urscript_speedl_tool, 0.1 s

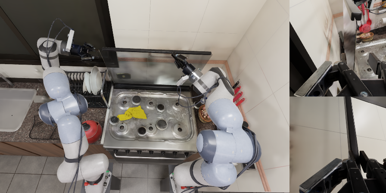R 205 689 745, -68 -28 68, 2 -93 -36, 16. L -305 741 793, 97 25 3, -3 23 -97, 45. Camera 1251, 2 85 53, 100 -3 0

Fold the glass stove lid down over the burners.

speedl(in_tool([0.000, 0.000, 0.000, 0.00, 0.00, 0.00]), a=5) # right
rq_move(255) # right
speedl(in_tool([0.001, -0.006, 0.085, 0.00, 0.00, 0.00]), a=5) # left
rq_move(125) # left
